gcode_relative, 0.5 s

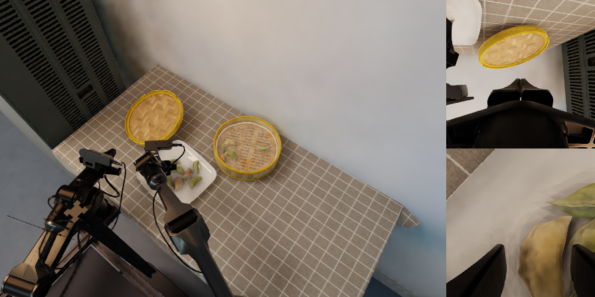R 246 229 45, 30 24 -92, 63 -78 0, 42. L 163 352 160, 88 31 -35, -30 95 8, 0. Camera -40 -284 1061, 42 31 -85, 59 -81 0

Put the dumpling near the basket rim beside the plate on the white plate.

T1 G91 G1 X43.3 Y-44.7 Z41.1 A-2.2 B-0.1 C14.9 S41.7
